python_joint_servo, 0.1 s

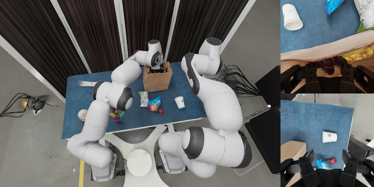R joints -2 -27 -18 -136 -9 110 21, 382 -409 358, 0 0 -100, -99 -16 0, 60. L joints -31 45 -8 -72 -12 114 121, 558 -236 166, -21 -20 -96, 26 93 -26, 42. Camera -133 -22 1202, 47 -3 -88, -9 -100 -2
right.servo_j([-0.040, -0.471, -0.314, -2.375, -0.151, 1.917, 0.361])
right.gripper.move(0.060)
left.servo_j([-0.543, 0.787, -0.136, -1.253, -0.217, 1.982, 2.108])
left.gripper.move(0.042)

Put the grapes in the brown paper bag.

left.servo_j([-0.545, 0.740, -0.132, -1.329, -0.209, 2.024, 2.118])
left.gripper.move(0.028)
